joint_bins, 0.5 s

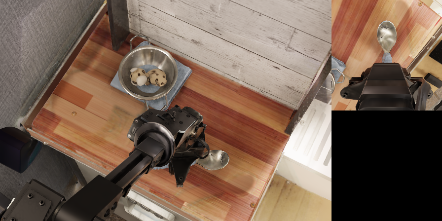R joints -2 3 40 4 46 52, 250 -19 57, 0 0 -100, -85 -53 0, 21. Camera 26 -118 864, 33 18 -93, 47 -88 0

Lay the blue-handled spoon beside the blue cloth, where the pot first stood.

171 130 127 129 127 214 0
